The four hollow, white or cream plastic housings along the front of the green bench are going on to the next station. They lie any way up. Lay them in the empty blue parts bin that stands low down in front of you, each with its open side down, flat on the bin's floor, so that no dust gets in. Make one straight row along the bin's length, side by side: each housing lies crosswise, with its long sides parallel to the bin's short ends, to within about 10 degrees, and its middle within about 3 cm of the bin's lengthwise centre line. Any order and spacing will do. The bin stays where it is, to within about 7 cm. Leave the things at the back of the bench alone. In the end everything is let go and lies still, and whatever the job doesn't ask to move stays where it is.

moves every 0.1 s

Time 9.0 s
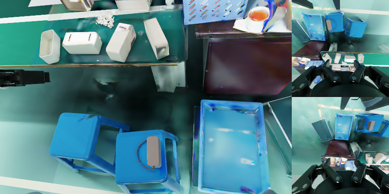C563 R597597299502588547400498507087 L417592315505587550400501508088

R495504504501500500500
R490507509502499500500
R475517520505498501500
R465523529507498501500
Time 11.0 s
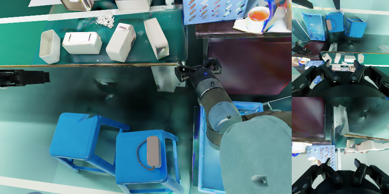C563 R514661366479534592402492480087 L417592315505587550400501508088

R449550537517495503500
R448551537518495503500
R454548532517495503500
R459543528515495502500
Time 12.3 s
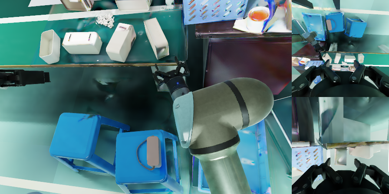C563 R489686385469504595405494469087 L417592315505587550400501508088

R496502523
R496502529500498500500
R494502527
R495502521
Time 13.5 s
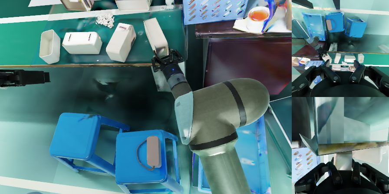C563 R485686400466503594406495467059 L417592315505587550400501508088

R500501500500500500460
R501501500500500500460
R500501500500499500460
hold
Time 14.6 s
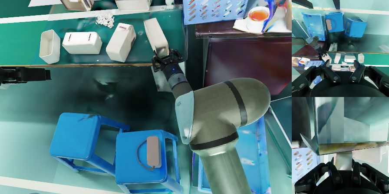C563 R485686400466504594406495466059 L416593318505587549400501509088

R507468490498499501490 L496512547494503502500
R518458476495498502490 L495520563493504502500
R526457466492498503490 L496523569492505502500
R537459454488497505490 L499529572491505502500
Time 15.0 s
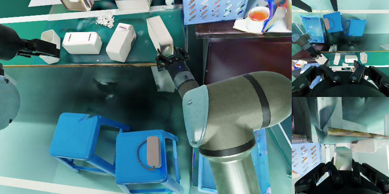C563 R492673390464511593407489465059 L415600341505592540401499514088

R541462449487497506490 L501531571491505502500
R546469444486496506490 L505535569491504502500
R546474443485496506490 L506538567491505502500
R549485443483495506490 L510543564491505503500
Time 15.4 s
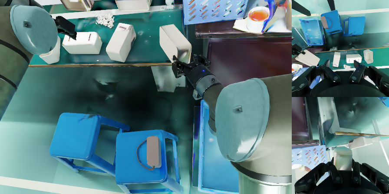C563 R509664370459526587410475465059 L417613366504596529402498520088

R550490443483495507490 L512546562491505503500
R551504445482495507490 L516549558491504503500
R550512447482495507490 L518551556491505502500
R549527452481495507490 L520554552491505502500
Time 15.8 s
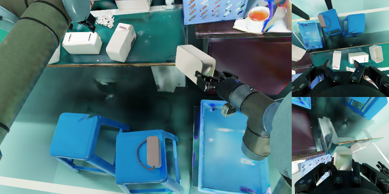C563 R528667350450542576415459467059 L422631387503598518404498526088

R547535455482495507490 L522556551492505502500
R544547462483495507490 L525558547492504502500
R541552467484495507490 L526560544492504502500
R537559473484495506490 L526557538492504502500
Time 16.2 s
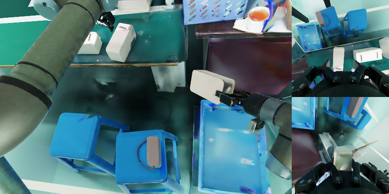C563 R544685336442553561421445473059 L431652405501600507405499532088

R534563476485496506490 L525554535493504502500
R530567481486496505490 L519540525495503501500
R529569484487497505490 L514530518496502501500
R526571488487497505490 L507514507
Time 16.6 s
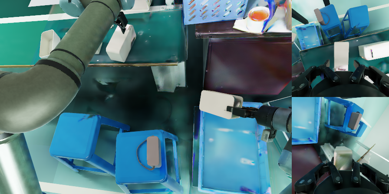C563 R555710328435560547426435481059 L438666413500600501406499535088

R525572490488497505490 L503507504
R522573493489497504490 L500502500
R521574493490497504490
R519575495490497504490
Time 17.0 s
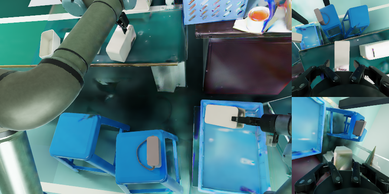C563 R563738325430562536431429488059 L438666414499600501406499535088

R519575497490497504490
R518575499490498503490
R517575499491498503490
R515575500491498504490
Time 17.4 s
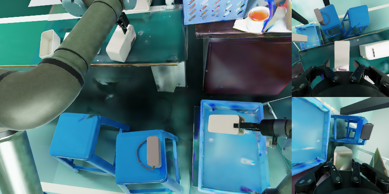C563 R570766324427563525434425495059 L438667414499600501406499535088

R515575501491498504490
R514576503491498503490
R514576503492498503490
R512577504493498503490
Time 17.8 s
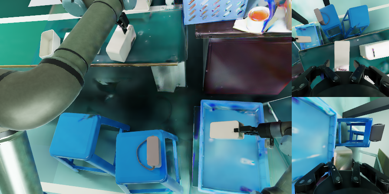C563 R575794325423562516437422502059 L438667414499600501406499535088

R511576504493498503490
R511569504493498503490
R509562504493498503490
R506543503496499502490
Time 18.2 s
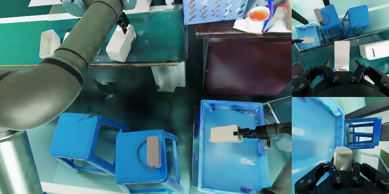C563 R578819326421560509440420507059 L438667414499600501406499535088

R504528502497500501490
R502511501
R502504502
hold
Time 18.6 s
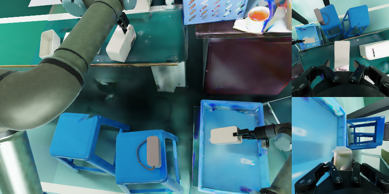C563 R579824326420560507441420509059 L438667414499600501406499535088

R501499502
R501499502
R501499502
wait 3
R501505501 L499506501
R501511501 L499512501
R500525500 L499522501
R499535498 L498527501
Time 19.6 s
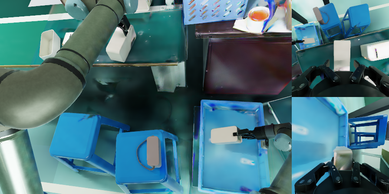C563 R580830327420560508440420509059 L438672414499600501406499535088

R499537498 L498526501
R499532498 L499521501
R499524498 L500517501
R499521498 L500517500
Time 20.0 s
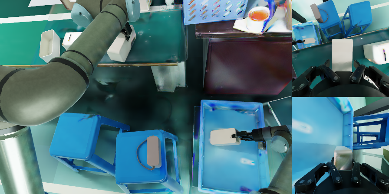C563 R580840327420560508441420509059 L438680415499600501406499535088

R498514498 L499514500
R500500500 L500500500
R500500500 L500500500
R500492499
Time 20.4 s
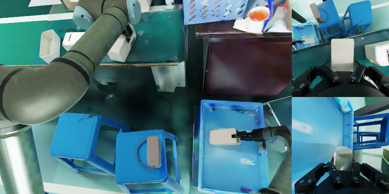C563 R580840328420560508441420509059 L437682414499600500406499535088

hold
hold
hold
hold
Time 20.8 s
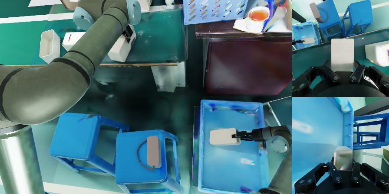C563 R580840327420560508441420509059 L437683414499600500406499535088

R502501500 L500501500500500500460
R503502500 L500503500500500500460
R505502499 L500504500500500500460
R503503498 L500503500500500500460
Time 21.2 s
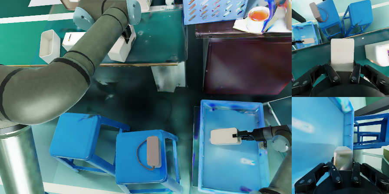C563 R582840328421560508440420509059 L437683414499600501406499535071

R501503497 L499500498500500500460
R499503498 L499500499500500500460
R499502498
R498501498
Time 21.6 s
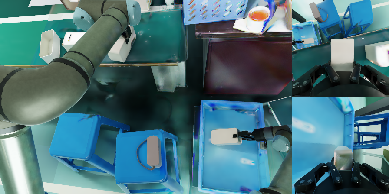C563 R582841328421560508440420509059 L437683414499600501406499535071

R498501498
R498501498
hold
hold
hold
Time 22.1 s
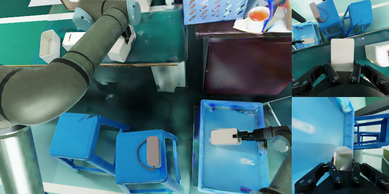C563 R582841327420560508441420509059 L437683414499600501406499535071

R500501499501500500529 L500496500
R500501499501500500529 L500491500
R501503500501500500529 L506479497501498499490
R502505500500500500521 L513469494501496498490
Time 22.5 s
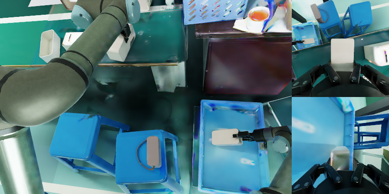C563 R582842327420560508441420508083 L438679413500600501406500534071

R507514499500500500508 L530463483501490495490
R512521498 L542464476501486493490
R515528497 L555465467502482491490
R515530497500499499500 L560468464502480490490
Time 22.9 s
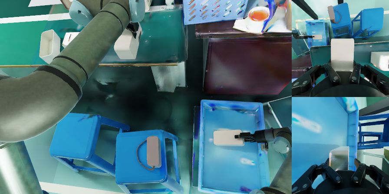C563 R586849327420560508440420508088 L454666404508600503402508516071

R517525497499500494500 L565474460502477489490
R518519497499500490500 L566477460502476488490
R517505497498500486500 L566484458502475488490
R516495500498500485500 L566488456502475488490
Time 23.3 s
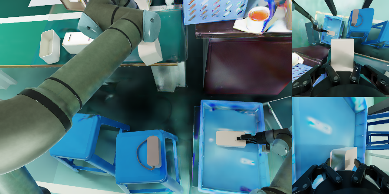C563 R592855325429570507431429510088 L477659388521597509404522486071

R511476501498500489500 L565497455502474487490
R509465502500500494500 L564502455502473487490
R504447502499501500500 L561512454502472486490
R502439502498503502500 L560518454502472487490
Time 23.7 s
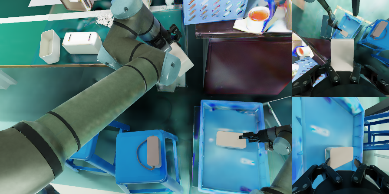C563 R594845325434575506426434511088 L498661374530593519416536458071

R497428503494506506500 L556529455503472486490
R492425503492508508500 L553534456502472487490
R488422504490509510500 L547543457502473487490
R486421504490510511500 L545549459502474487490
